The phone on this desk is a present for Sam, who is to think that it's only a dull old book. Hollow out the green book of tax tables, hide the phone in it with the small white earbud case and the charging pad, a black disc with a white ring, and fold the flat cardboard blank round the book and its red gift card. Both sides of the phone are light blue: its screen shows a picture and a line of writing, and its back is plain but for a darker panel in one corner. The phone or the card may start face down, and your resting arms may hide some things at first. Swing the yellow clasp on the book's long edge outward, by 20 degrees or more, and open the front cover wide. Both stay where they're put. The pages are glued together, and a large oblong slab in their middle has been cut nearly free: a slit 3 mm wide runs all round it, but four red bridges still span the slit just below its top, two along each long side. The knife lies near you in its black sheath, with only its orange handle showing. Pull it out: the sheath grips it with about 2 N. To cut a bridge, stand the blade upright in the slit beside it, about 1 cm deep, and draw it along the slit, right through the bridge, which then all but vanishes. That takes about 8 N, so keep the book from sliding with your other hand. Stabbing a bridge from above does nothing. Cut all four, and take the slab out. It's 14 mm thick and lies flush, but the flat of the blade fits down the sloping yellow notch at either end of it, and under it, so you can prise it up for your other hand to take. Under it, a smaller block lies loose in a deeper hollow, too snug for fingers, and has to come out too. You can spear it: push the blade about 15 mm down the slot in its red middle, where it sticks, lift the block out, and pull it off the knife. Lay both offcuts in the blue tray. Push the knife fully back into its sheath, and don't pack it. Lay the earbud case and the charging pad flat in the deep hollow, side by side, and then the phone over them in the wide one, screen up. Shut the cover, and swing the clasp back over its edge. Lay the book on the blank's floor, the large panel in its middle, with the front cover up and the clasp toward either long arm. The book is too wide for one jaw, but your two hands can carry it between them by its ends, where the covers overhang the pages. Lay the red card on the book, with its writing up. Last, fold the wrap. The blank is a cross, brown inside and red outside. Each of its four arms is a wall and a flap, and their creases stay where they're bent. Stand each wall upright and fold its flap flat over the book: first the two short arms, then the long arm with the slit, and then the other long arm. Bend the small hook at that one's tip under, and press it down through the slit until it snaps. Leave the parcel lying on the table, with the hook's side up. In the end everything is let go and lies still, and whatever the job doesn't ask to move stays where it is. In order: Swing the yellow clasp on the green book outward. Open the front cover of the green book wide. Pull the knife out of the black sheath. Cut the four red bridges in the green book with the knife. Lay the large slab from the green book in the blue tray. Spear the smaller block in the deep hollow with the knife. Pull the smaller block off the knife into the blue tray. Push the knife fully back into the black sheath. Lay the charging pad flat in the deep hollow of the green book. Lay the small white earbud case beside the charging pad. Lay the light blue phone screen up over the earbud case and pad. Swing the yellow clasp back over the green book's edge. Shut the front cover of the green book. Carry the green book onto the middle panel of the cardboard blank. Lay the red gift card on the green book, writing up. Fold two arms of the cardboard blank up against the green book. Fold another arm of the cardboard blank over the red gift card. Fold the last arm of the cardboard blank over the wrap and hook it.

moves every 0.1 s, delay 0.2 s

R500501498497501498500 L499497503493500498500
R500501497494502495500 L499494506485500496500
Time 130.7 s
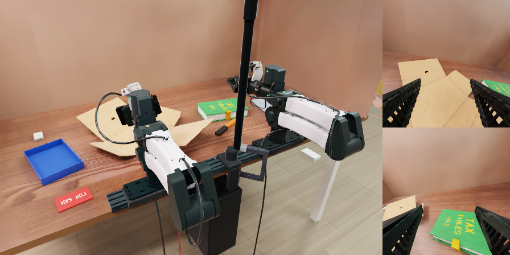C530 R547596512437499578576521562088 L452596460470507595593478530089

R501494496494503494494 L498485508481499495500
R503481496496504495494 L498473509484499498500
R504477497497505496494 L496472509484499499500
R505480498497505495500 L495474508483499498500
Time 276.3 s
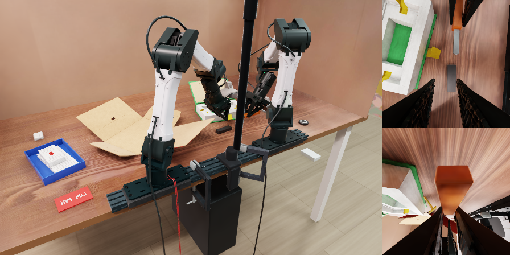C530 R560629502452584474552503414018 L535628493535592519553497415041

R501514497497499499490 L500525488498498502500
R500513496497499499490 L499521491498498502500
R500512495497499499490 L498518492
R500511495497499499490 L497515493
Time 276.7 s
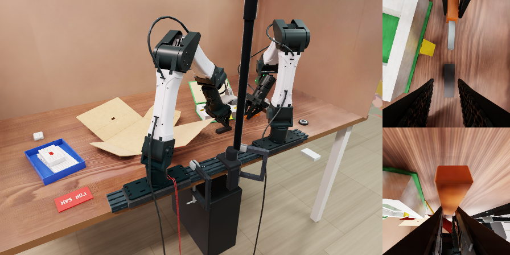C530 R560633503452584475552504414018 L535635489534592519554497416043

R499510495497499499490 L498513494
R499510495 L498512495
R499511495498499498490 L498512495
R499512495497499498490 L497513495
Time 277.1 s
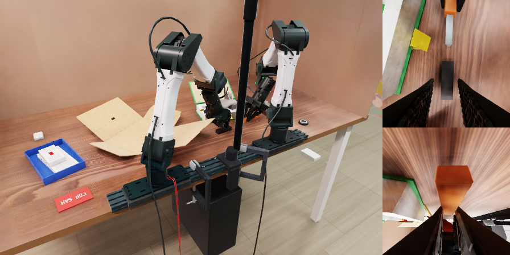C530 R559636503452584475552504415019 L535638488533592519555497416043

R499510494497500498490 L498511495
R500508494497500498490 L498509496
R501505495497500499490 L499507497
R501504496497499499490 L498506497
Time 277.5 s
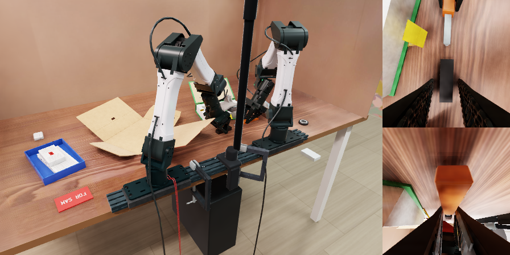C530 R559638503452584475552504414019 L535640487533592519555497416044

R501504496497499499490 L498506497
R501504497 L498506496
R501503498 L498506497
R501503498 L498506497
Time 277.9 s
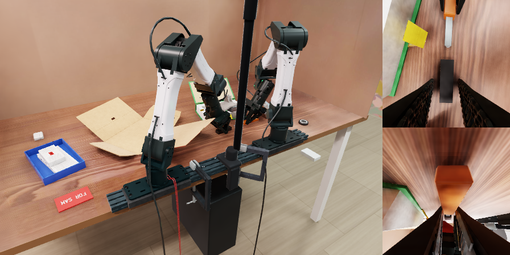C530 R559638502452584475552504414019 L535640487533592519555497416044

R501502499 L498506497
R500502499 L498506497
R500502500 L498506497
R501502499 L498506497
R501502499 L498506496
L498506496
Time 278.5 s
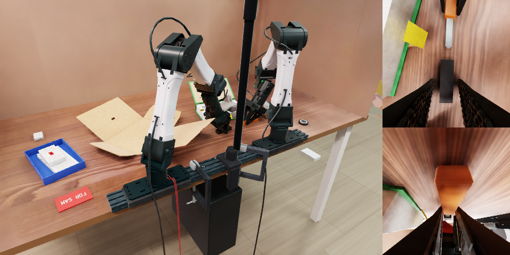C530 R559638502452584474552503414019 L535640487534592519555497416044

L498506496
L498506496
L498506496
L498506496
L498506496
L498506496499500501495
L498506496499500501495
L498506495498500501493
L498506494497500501493
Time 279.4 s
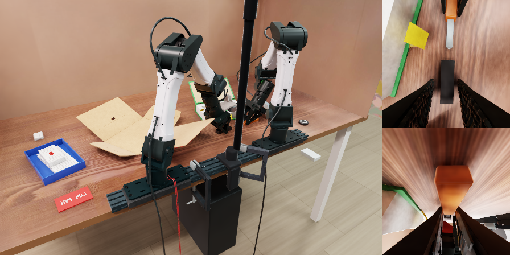C530 R559638502452584474552503414019 L535640488533592520555498416039

L499506494497500501493
L499506493497501500493
L499505493497501500493
L500505492497501500493
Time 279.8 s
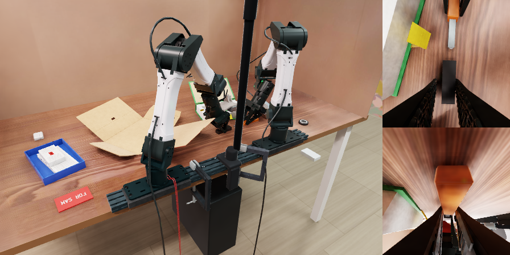C530 R559638502452584474552503414019 L534640488533592521555499417029

L500506492497501500493
L500506492496501500493
L500506492496501500493
L500505492496501500495
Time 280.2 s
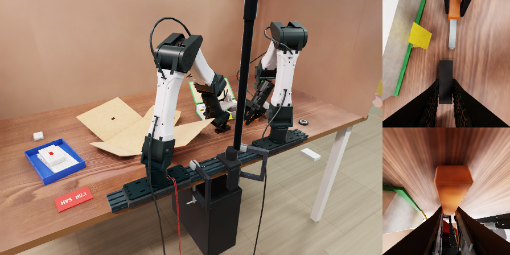C530 R559638502452584474552503414019 L534640489533592522555500417022

L500505492496501500495
L502505493496503500506
L504504493496505500500
L504504494497505500500
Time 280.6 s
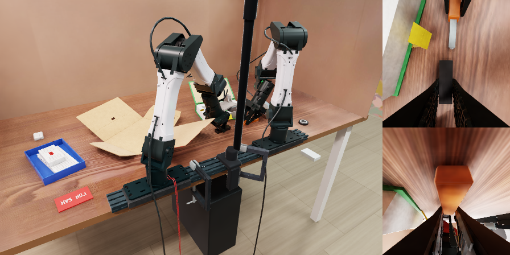C530 R559639502452584474552503414019 L534640489533592521555500417022

L504504495497504500500
L504504495497504500500
L504504495497504500500
L504504495497504500500
L504504495497503500500
L504504495497503500500
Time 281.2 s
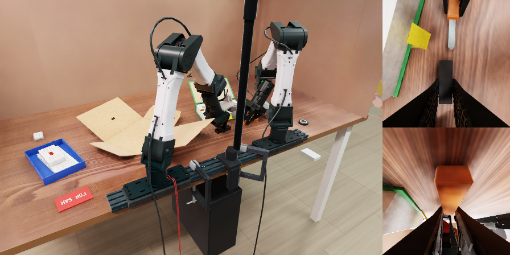C530 R559639502452584474552503414019 L534640489533592521554500416022

L504504495497503500500
L504504495497503500500
L503504495497503500500
L503504495497503500500
L503504495498503500500
R497501500 L503504495498503500500
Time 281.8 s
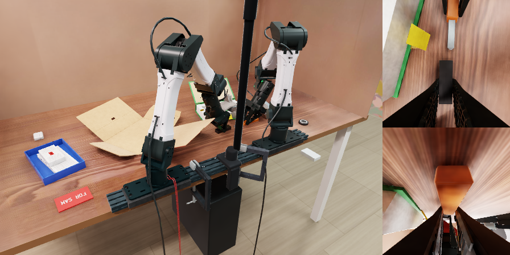C530 R559639502452584474552503414018 L535640489533592520554499416022

R494501501500498499490 L503504495498503500500
R493501501 L503504495498502500500
R492501501499498499490 L502504495498502499500
R492501503500498499490 L502504495497502500500
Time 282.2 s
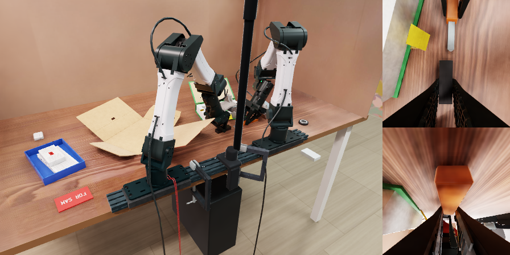C530 R558639502453584473553502415019 L535640489533592520554499416022

R491501504 L502505494497502500500
R494501504 L502504495498502500500
R497501504 L502504495498502500500
R498501504 L502504495498502500500
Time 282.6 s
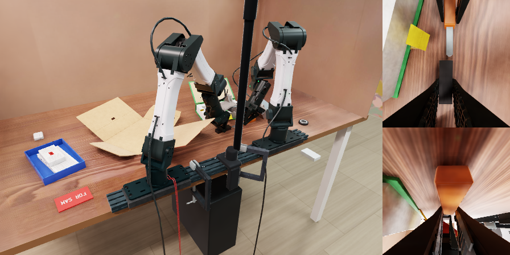C530 R556639501454584471555501417019 L535640489533592520554499416022

R498501504 L502504495497502500500
R498501504 L502504494497502500500
R498501504 L502504495498502500500
R498501504 L502504495
R498501504 L502504495498502500500
R498501504 L502504495
R498501504 L502504495
R498501504 L502504495498502500500
R498501504 L502504495
R494500502 L502504495
R490500500500501501490 L501504496
R486500496 L501504496
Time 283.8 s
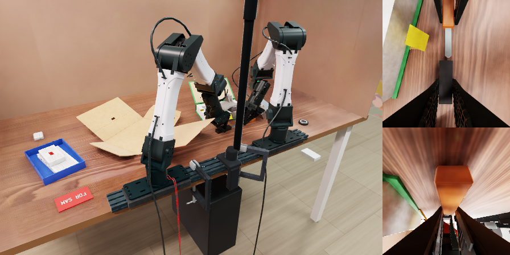C530 R555639501454584471555501416019 L535640488533592520554499416022

R485499493 L501504496
R482499488498502502490 L503503497499502499500
R480498484497502502490 L504502498
R478497484497503503490 L505501498499502499500
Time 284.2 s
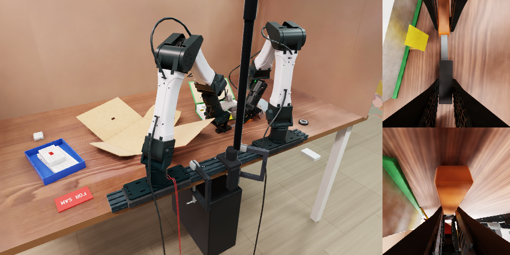C530 R552639500455584471556502417019 L535640488533592520553499415022

R479497485497503503490 L506501499500502498500
R483497487496504503490 L506500500500502498500
R484496488496503504490 L506500499500502498500
R486496489496503504490 L507500500500502498500
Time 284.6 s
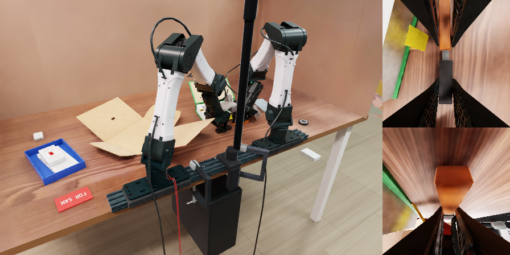C530 R546639497455584470556501417019 L535640488533592520553499415022

R485495489496503505490 L507500500500502498500
R485495489496503505490 L508499500500502497500
R485494488496502506490 L508499500501502497500
R487494490496502506490 L508499500501502497500
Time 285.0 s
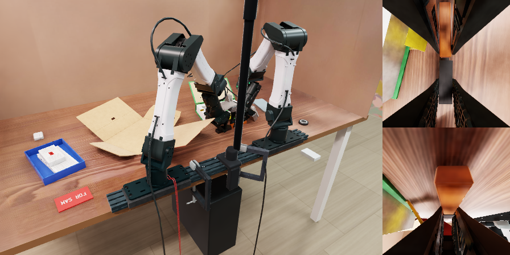C530 R544639495455584470556500417019 L535640489533592520553499415022

R489494491497502506490 L507499500500502497500
R489494491497501506490 L508499500500502497500
R489494491497501506490 L508499500500502497500
R489494491497500506490 L508499500500503497500
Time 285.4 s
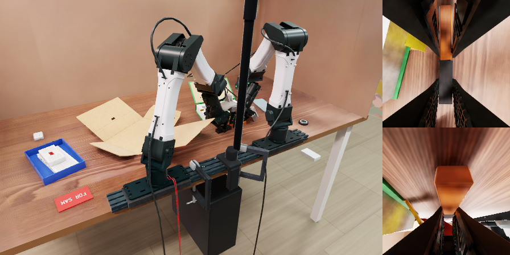C530 R544639495455584470554500416018 L535640489533592520553499415022

R489494491497500507490 L508499500500503497500
R489495491497500507490 L508499500500503497500
R489494491497500507490 L508499500500502497500
R495497496499500503490 L504500500500501499490
R502500501500500500490 L499500500500500500490
R502500500500500500514
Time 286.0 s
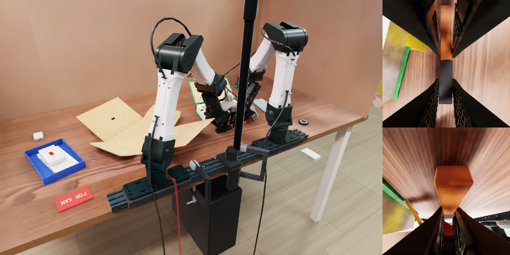C530 R544639495455584470554500416018 L535640489533592520553499415022

R502500499500500500514
R501489504502500501512
R500478509504500501500
R503464512505499502500 L500500500500500500527
